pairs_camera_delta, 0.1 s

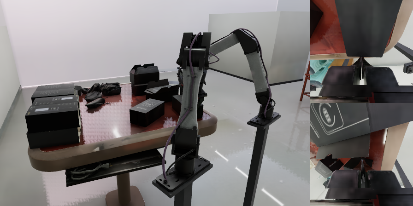R 154 -42 1262, -39 75 52, 90 20 38, 0. L 195 28 1056, -11 79 60, 95 -10 30, 0. Camera 469, -1 -93 -36

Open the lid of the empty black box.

R: position x=+4 y=-1 z=-12 rotation rx=-0.4 ry=-0.5 rz=+0.8 | L: position x=+1 y=-8 z=+12 rotation rx=+2.6 ry=+0.7 rz=-0.9
